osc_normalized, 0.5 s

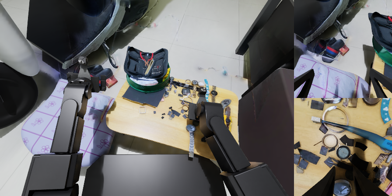R 467 -199 50, 33 -4 -94, -14 -99 -1, 30. L 601 277 163, 84 10 -54, 1 -99 -16, 99. Base. Camera 218 27 626, 51 0 -86, -1 -100 0

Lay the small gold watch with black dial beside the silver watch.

[0.401, -0.128, 0.027, -0.025, -0.008, -0.052, 0.40, 0.000, 0.000, 0.000, 0.000, 0.000, 0.000, -0.98, 0.000, 0.000, 0.000]
